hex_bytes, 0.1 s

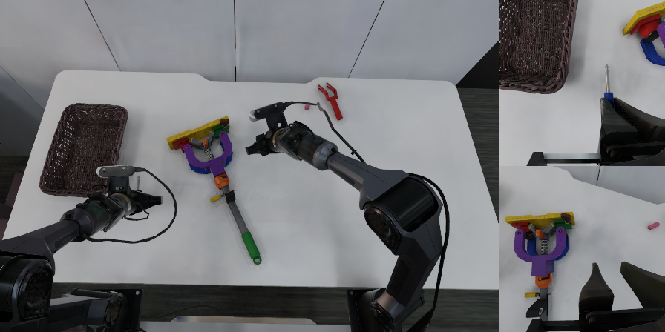R 77 781 430, -17 87 47, 93 -1 37, 42. L -280 825 271, -4 91 42, 100 -1 10, 13. Camera 903, 2 91 41, 100 -3 0

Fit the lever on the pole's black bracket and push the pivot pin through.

80788E8067F5845806944800800800800800800FFF
